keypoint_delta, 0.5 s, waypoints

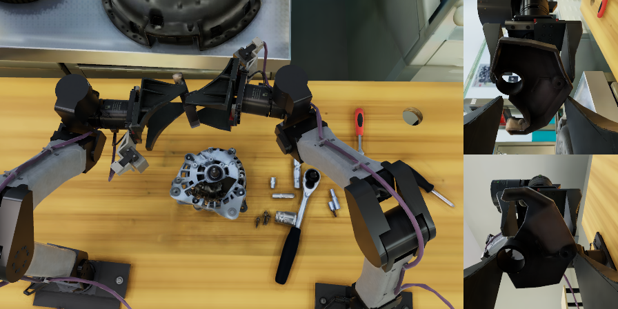R -71 719 338, -98 1 18, 1 100 -2, 73. L -99 720 351, 100 0 -5, 0 100 -3, 66. Camera 956, 0 95 32, 100 0 0

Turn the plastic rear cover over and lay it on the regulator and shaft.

R500502500500541499500461500 L493500500500520500500479501
